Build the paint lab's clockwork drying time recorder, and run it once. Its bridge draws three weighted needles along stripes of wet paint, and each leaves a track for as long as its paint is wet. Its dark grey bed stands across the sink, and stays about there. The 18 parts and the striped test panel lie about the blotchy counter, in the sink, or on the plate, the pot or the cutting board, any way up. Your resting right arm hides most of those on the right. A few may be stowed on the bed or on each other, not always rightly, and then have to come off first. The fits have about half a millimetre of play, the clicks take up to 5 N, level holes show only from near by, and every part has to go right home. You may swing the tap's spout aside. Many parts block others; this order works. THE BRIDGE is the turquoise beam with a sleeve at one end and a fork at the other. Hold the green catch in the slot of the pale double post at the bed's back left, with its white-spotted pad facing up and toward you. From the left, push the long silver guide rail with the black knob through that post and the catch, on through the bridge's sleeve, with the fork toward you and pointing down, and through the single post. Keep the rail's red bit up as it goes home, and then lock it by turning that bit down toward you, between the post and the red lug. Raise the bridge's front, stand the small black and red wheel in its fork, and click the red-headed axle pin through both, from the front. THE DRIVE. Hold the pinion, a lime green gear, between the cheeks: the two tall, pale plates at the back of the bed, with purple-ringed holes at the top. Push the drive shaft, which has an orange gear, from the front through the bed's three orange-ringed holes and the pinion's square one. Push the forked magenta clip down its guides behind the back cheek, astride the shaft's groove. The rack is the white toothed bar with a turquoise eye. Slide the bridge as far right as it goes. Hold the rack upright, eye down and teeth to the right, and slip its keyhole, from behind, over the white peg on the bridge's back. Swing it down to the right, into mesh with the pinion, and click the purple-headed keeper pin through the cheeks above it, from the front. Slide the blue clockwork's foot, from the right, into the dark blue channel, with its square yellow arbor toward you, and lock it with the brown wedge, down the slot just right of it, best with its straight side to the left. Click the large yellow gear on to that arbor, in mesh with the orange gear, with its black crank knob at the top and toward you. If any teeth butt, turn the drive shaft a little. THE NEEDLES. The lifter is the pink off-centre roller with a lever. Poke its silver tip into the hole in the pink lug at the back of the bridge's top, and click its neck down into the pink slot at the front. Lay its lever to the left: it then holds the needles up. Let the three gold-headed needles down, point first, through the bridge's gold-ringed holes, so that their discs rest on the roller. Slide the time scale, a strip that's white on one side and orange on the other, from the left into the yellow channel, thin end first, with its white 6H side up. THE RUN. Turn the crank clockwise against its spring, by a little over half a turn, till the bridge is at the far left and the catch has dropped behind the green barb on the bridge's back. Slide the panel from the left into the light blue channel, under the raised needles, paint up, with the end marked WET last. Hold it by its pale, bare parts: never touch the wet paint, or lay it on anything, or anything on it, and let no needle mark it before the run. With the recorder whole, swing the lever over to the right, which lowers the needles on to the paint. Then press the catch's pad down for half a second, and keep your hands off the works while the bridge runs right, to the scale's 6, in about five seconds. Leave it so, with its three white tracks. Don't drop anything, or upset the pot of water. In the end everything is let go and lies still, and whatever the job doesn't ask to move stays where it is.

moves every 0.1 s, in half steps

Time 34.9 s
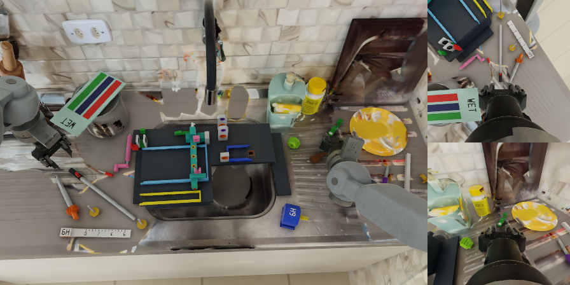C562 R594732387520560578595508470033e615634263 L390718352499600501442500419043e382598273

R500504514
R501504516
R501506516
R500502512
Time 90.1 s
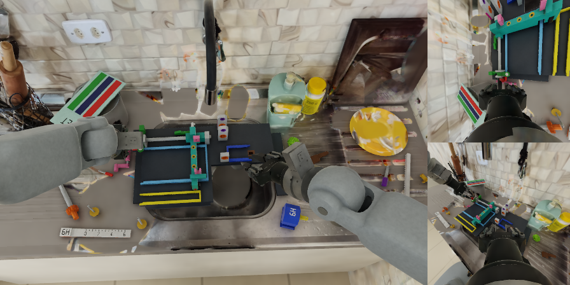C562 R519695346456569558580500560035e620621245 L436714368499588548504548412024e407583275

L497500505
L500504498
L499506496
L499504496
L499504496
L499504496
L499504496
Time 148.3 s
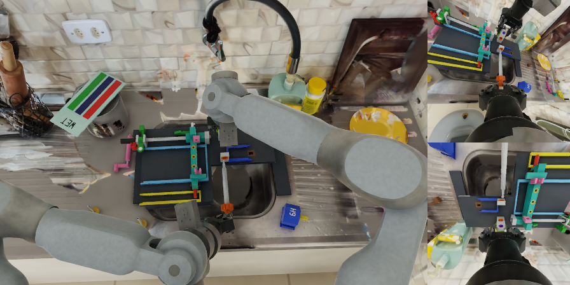C562 R505716379498595531400500495038e565610296 L509715314532580551591460505015e395647296

R500506500
hold
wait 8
L505502503501500496490
L507504507501500494490
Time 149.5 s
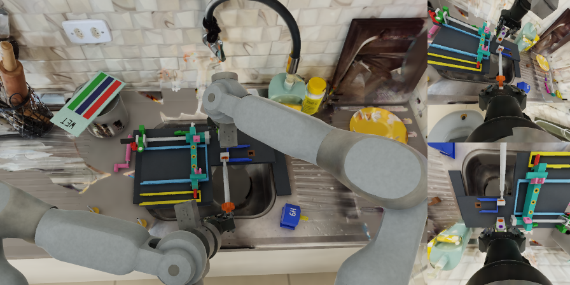C562 R505716379498595531400499495038e565610297 L510715315534579552591458505015e394647296

L507506505501500492490
L505502503
hold
hold
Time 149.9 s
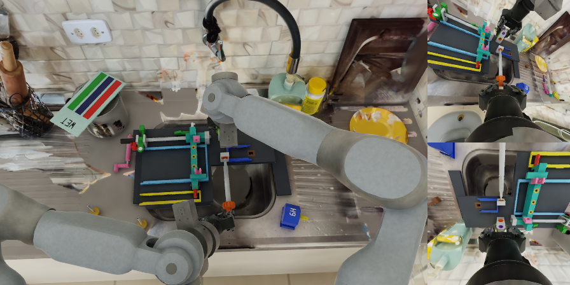C562 R505716379498595531400499495038e565610297 L510715316536578552589455505015e393649295

hold
L500502502
L501502504
L499500508
L500500510
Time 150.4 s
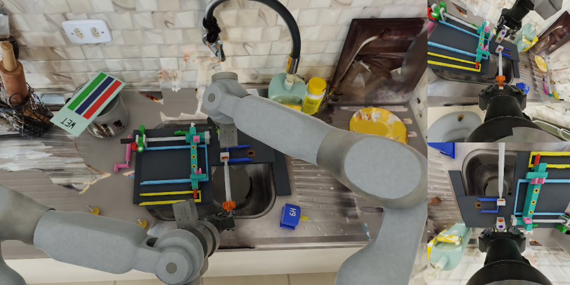C562 R505716379498595531400499495038e565610297 L511715316536578552589455505015e393649295

L498500513
L498500513
L500500510
L500498510
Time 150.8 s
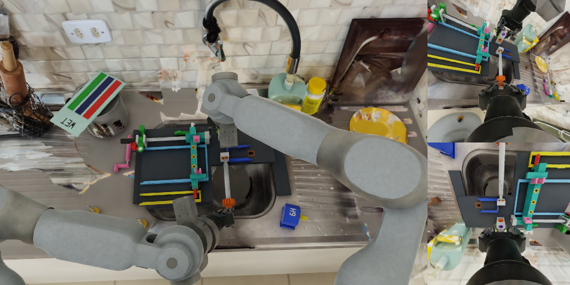C562 R505716379498595531400499495038e565610297 L510716318536578552589455505015e392649295

L500498512
L498498514
L500500510
L500500510
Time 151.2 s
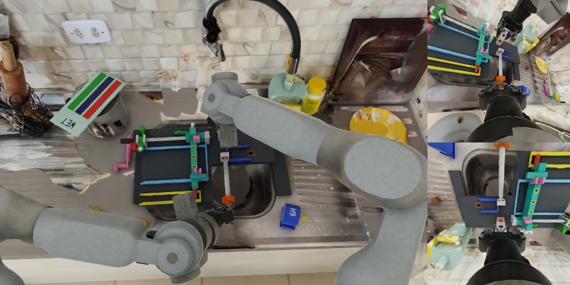C562 R505716379498595531400499495038e565610297 L510716320536578552589455505015e392649294

L500498512
L498498514
L498498513
L500500512
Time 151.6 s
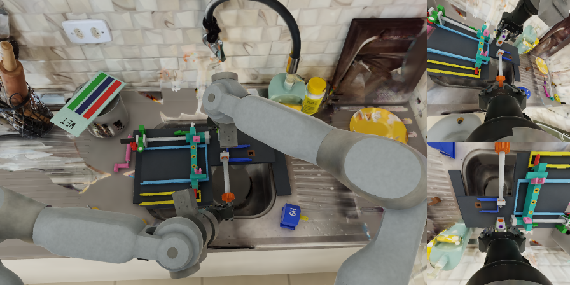C562 R505716379498595531400499495038e565610297 L510716322536578552589455505015e391649294

L500498512
L498498514
L500498512
L499498516e500512500
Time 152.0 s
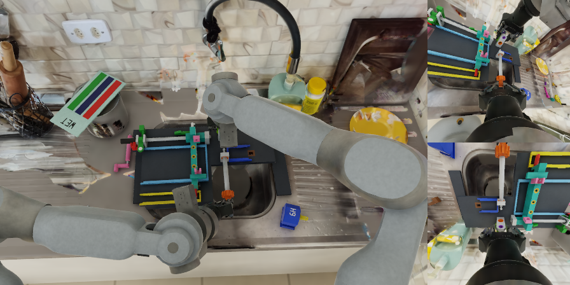C562 R505716379498595531400499495038e565610297 L510716324536578552589455505015e391649294

L500498514e500514500
L498500514
L498498513
L498498513
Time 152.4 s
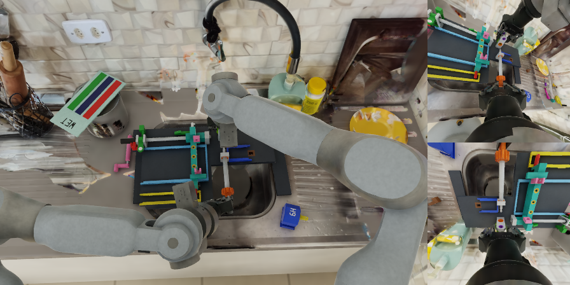C562 R505716379498595531400499495038e565610297 L510716326536578552589455505015e390651294

L500498514
L498498514
L500498510
L500498510
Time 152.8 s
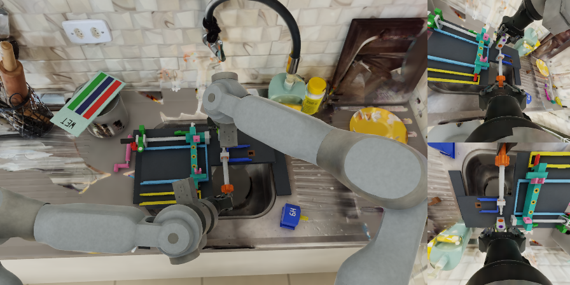C562 R505716379498595531400500495038e565610297 L510716328536578552589455505015e390651294

L500498512
L498498514
L498498513e502512500
L500498512e502514500
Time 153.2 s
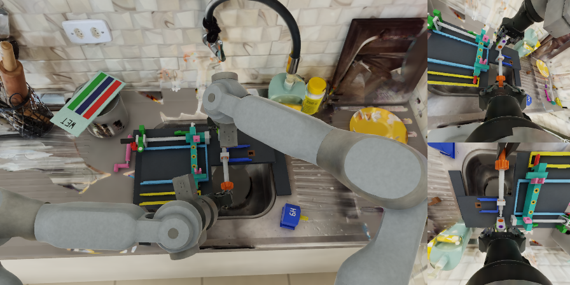C562 R505716379498595531400500495038e565610297 L510716330536578552589455505015e390652293

L500500514
L498498514
L499498508
L499498504
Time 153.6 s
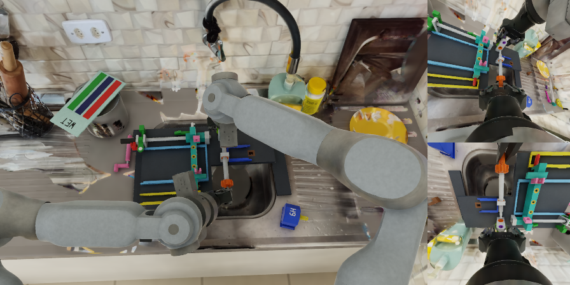C562 R505716379498595531400500495038e565610297 L509716332536578552589455505015e390652293

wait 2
L501498506
L499498508
L500498510
L500498512
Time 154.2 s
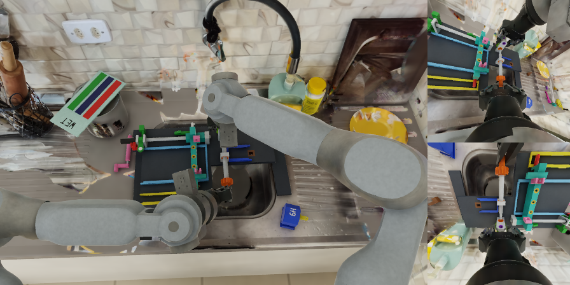C562 R505716379498595531400500495038e565610297 L509716333536578552589455505015e390653293

L500500512
L500500510e495516497
L500498510500500498490e495518495
L500498510
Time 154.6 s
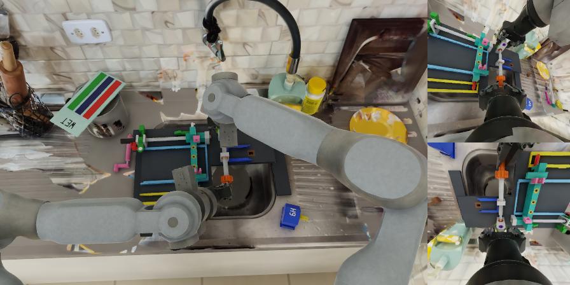C562 R505716379498595531400500495038e565610297 L509716335536577552589455505015e389655293

L500500512
L500500512
L500500510
L500498510
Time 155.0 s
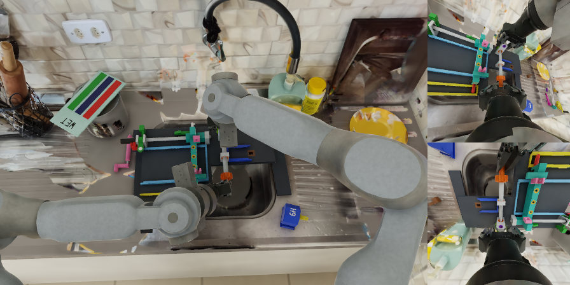C562 R505716379498595531400500495038e565610297 L509716337537577552589455505015e389655293

L500498510
L500498512e500514498
L500500512e500516498
L500500514
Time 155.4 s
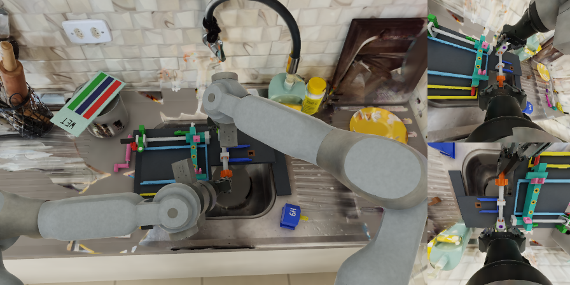C562 R505716379498595531400500495038e565610297 L509716339537577552589455505015e389657292

L500498510
L500498510
L500498510
L500500510
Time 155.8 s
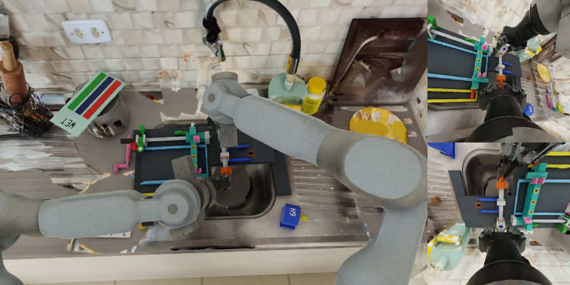C562 R505716379498595531400500495038e565610297 L509716341537577552589455505015e389657292

L499500508
L499498508
L499498508
L500498510e502512500
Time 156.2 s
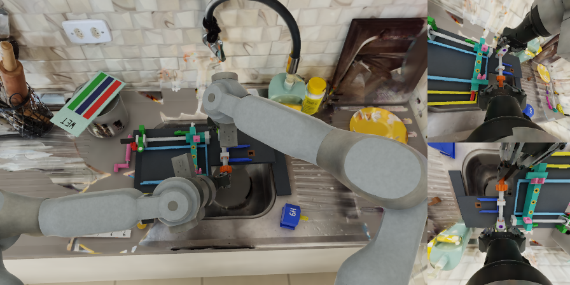C562 R505716379498595531400500495038e565610297 L509716342537577552589455505015e389657292

L500500510e502514500
L500500510
L499498508
L499498508
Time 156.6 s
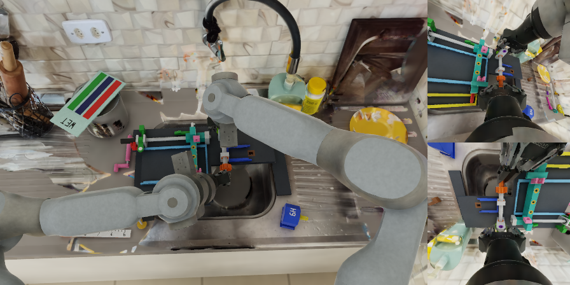C562 R505716379498595531400500495038e565610297 L509716344537577552589455505015e389658292

L500500510
L500500510
L499498508
L500498510
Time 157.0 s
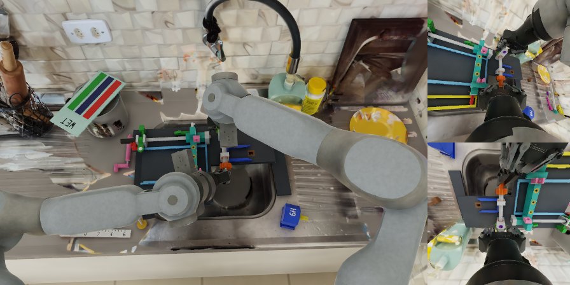C562 R505716379498595531400499495038e565610297 L509716345537577551589455505015e389658292

L499500508
L499500506
hold
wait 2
R500500500500500500518
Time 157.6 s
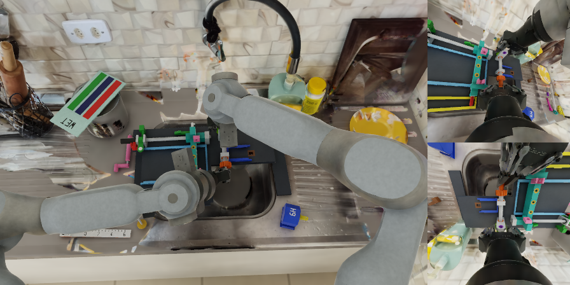C562 R505717379498595531400499495038e565610297 L509716346537577552589454505015e389658292

R500500500500500500518
R500500500500500500515
R500500500500500500505
hold
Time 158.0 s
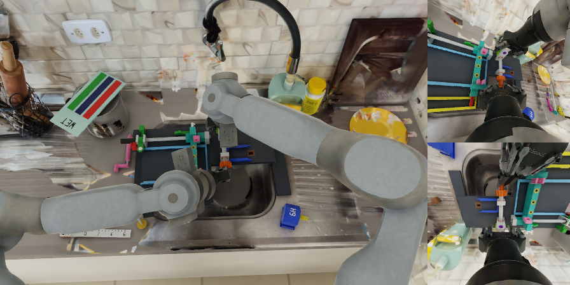C562 R505717379498595531400500495054e565610296 L509716346537577552589455505015e389658292

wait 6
R499492496
R499482494
R500464488
R499450484
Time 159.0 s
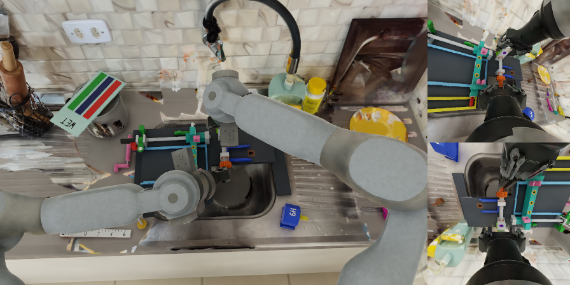C562 R506712377499595531400500496054e565607295 L509716346537577552589455505015e389658292

R498456486
R496470490
R497488492
R495494497
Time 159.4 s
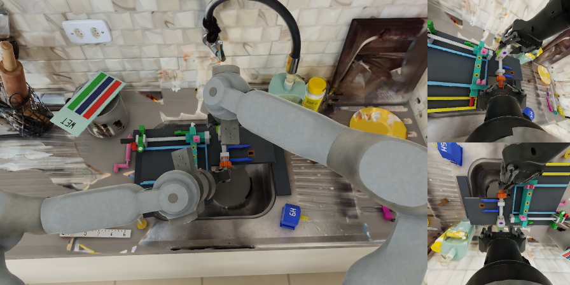C562 R506707376499595531400500495054e567604293 L509716346537577552589455505015e389658292

R498498498
R498498498
R498498498
R498498498
L501500504
L499500508
L500500510
L500500512
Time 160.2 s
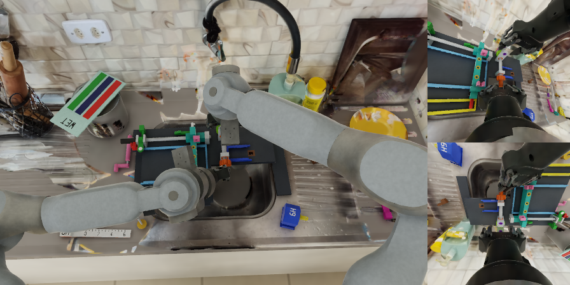C562 R506707375498595531400500495054e567604293 L509716347537577552589455505015e390658292

L500500512
L500500510
L500500510
L500500510
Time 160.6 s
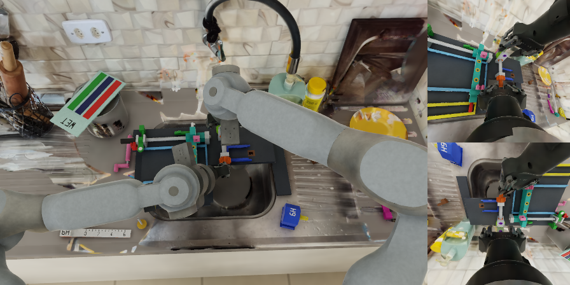C562 R506707375498595531400500495054e567604293 L508716349537577552589455504015e390658293

L501500508
L500500500
hold
hold
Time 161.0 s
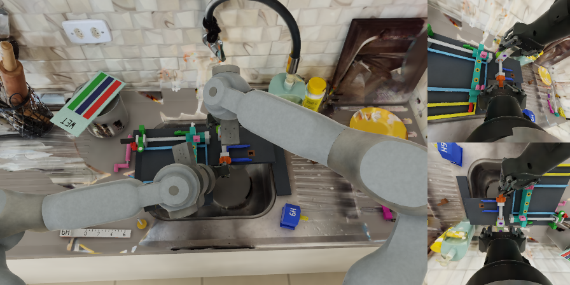C562 R506707375498595531400500495054e567604293 L508716349537578551589455505015e390658293

hold
L500500500500500500514
L500500500500500500507
L500500500500500500505
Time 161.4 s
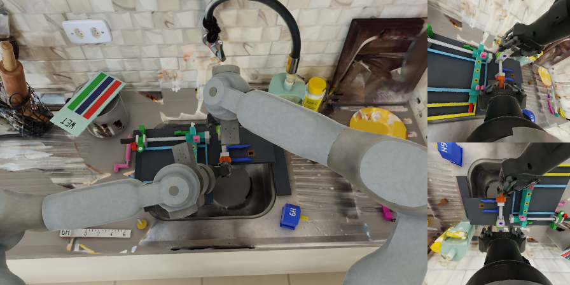C562 R506707375498595531400500495054e567604293 L508715349536577552589455505022e390658293

hold
hold
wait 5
R499482494500500500479 L497492494
R500464488500500500479 L492482489
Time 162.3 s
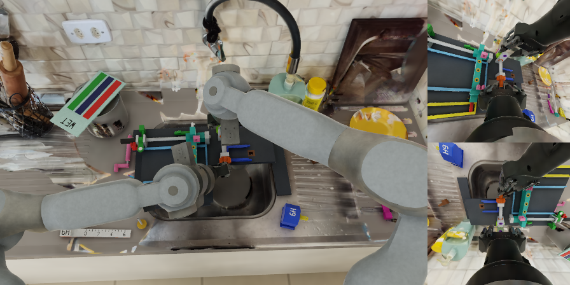C562 R506705374498595531400500495043e568603292 L508715349536578552589455505022e389657292

R512446478503508504486 L482458479
R525440467503516508500 L474442470
R556470460504538513500 L461414474502504502500
R578502456505556519500 L452400482
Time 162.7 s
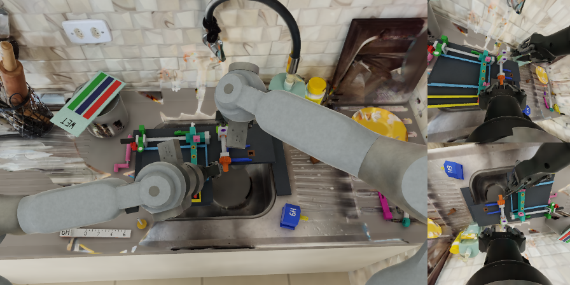C562 R513697368497594534402491516034e577598284 L501702344536578551590456504022e382652289

R594528445504562522500 L432398492504506501500e443474463
R596528445506562523500e584504436 L417412488505508505500e432482451
R594528445506560525500e584510433 L394440488507510507500
R596528445506560525500 L385460484508516509500
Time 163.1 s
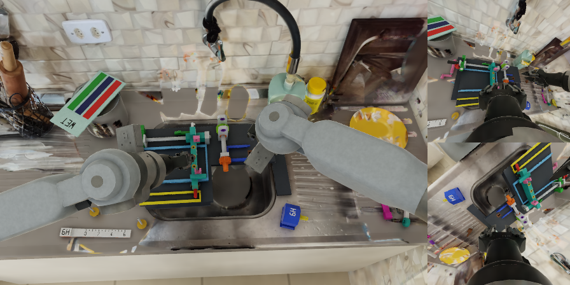C562 R531701359497591541423472557034e595601271 L481687342536578551591460496022e368647277

R594530445505562528500 L375492483508516511500
R592528445505562530500 L378506485510518510500
R592528445505560530500 L375526481508520513500
R592528445505560530500 L375530481509522515500
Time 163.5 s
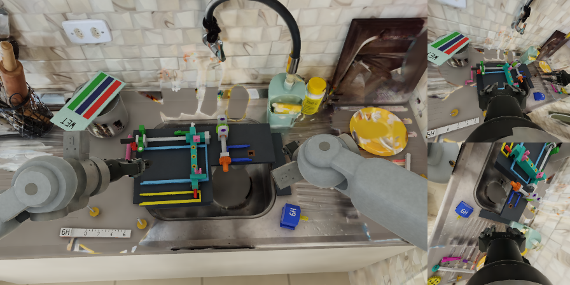C562 R551706349498589546463456582034e612612254 L455689339537578551593469480022e351646255

R590528446506560532500 L377534481509524517500
R590528446506560533500e563588383 L371536484509522517500
R553518466503534520500e532548429 L412526487506516511500e485370405
R553516468503534520500 L377536481509522517500e496356383
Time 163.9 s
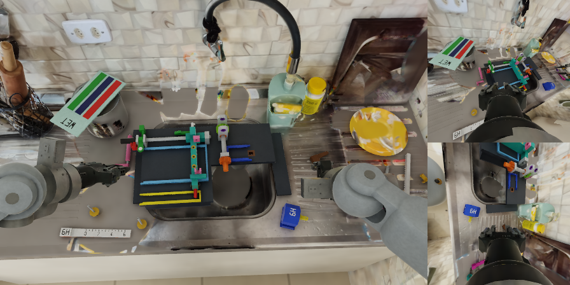C562 R566710341498586550502450586034e623628236 L442692338537578551592477468022e346633239

R577518462506544533500 L340542477512530520500e505358369
R551522467504536522500 L358536478509524517500e511378390
R549518469506540521500e484386446 L326536472512532524500e505420379
R576516460507558527500e472316436 L303534468515540530500e496466375
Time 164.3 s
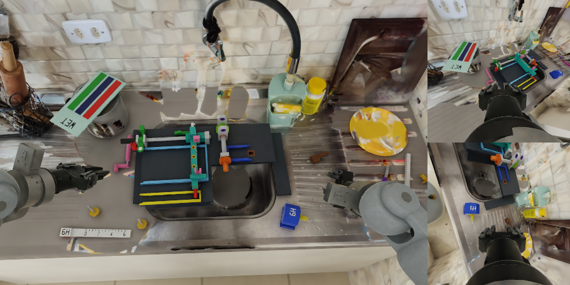C562 R573712337492584554527449582034e626645219 L425696337537577551587490451022e347618226

R617532437505578538500e459266416 L328530467511536527500e503470402
R657534422503596542500e444222410 L371526472505526519500e511458437
R692532411502606546500e432194414 L437510489502508510500
R709532404500610545500e426180436 L484500499
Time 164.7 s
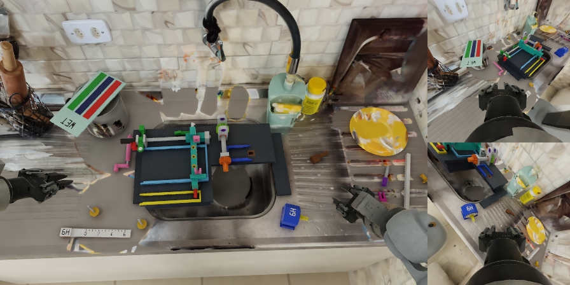C562 R587717329491579560569462561034e624644201 L405699333536579549579502439022e348611215

R699530406499600543500e424190473 Le520454509
R661532421501578540500e432218520 Le526442512
R619532438505560538500e448246560 L495504497
R598532446505554538500e460262586 L497506496
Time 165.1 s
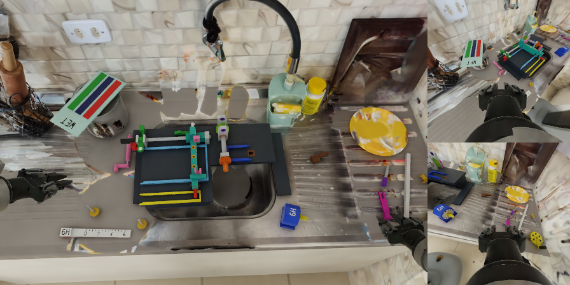C562 R616721316500576565598489514034e617635182 L405700333536579549579502439022e351606216

R576526456503540528500e470268605 Le518466509
R556518470501526516500e479274622 Le522456510
R525512483499512508500e487278632
R513508492e490280638
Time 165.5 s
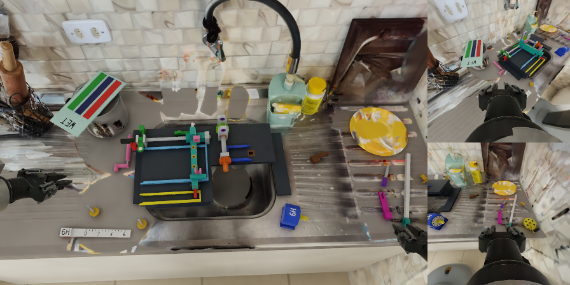C562 R625723312502575566600500498034e615633178 L405700333536579549579502439022e353602217

R503506495e490280640
R501506496e490280640
R501506496e490280640
R501506496e490280640
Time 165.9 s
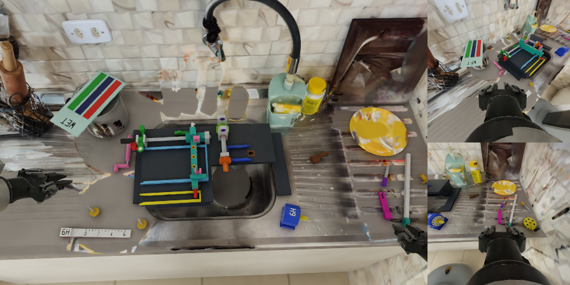C562 R625723311502575566600500498034e615633178 L405700333536579549579502439022e353601218

R502504498e490280640
Re490280640
Re490280640
Re490280640
Re490280640
R500510512
R498520525
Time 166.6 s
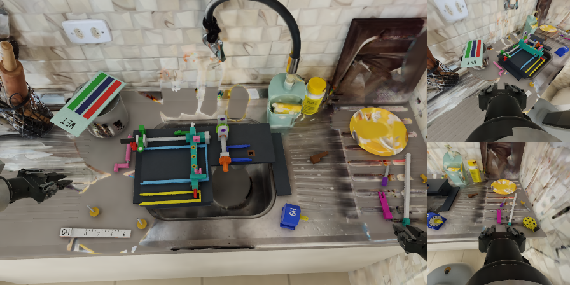C562 R625725312502575566600500497034e616634179 L405700333536579549579502439022e353601218

R496526533500498502500e519542527
R496526533e516552524
R498520533
R498512523
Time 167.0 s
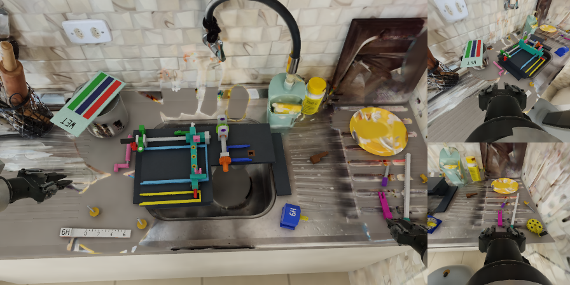C562 R625730318501575566600500498034e619641184 L405700333536579549579502439022e353601218

R499510516e506530511
R501512516e503534508
R499510516
R500508514
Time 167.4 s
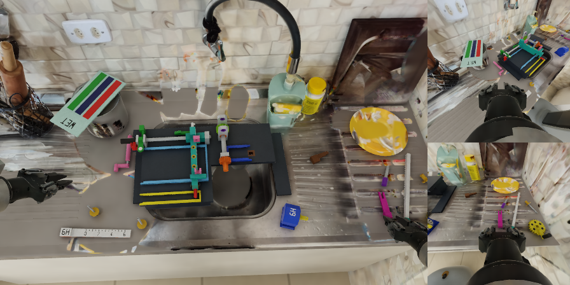C562 R625733320501575566600501498034e620645186 L405700333536579549579502439022e353601218

R500506510
R498506513
R498508513
R498508513e504514510
